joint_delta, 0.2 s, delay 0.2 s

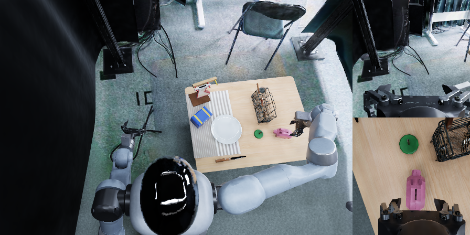R joints 33 19 -111 46 26 22 -55, 354 -725 131, 1 1 -100, 98 -22 0, 69. L joints 88 -81 -31 -116 -6 30 6, 431 211 118, 82 -12 -56, -15 -99 -1, 103. Camera 33 -9 1393, 31 -2 -95, -2 -100 1

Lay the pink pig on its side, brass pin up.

R479507498497504497521501
